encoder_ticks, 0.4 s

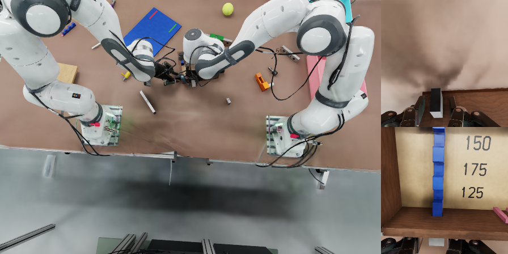R joints 31 38 34 -112 -22 137 63, 232 15 25, -16 -2 -99, 25 -97 -2, 34. L joints -6 20 -42 -146 -145 157 1, 263 112 37, 11 -70 -71, 99 16 0, 37. Camera -246 9 1035, 22 1 -98, 6 -100 0
2398,2477,2440,774,1803,3608,2761,34,1975,2272,1574,391,394,3831,2055,37

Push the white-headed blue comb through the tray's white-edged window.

2393,2480,2441,777,1807,3607,2758,33,1975,2265,1571,386,389,3829,2056,38
